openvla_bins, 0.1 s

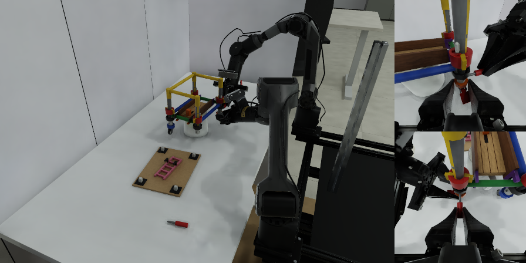R 116 -116 1211, -25 97 -3, -88 -21 43, 11. L 97 -65 1177, -62 -2 79, 73 -38 57, 29. Camera 643, 0 -84 -55

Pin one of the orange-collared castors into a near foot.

128 128 128 128 128 128 0 128 128 128 128 128 128 48
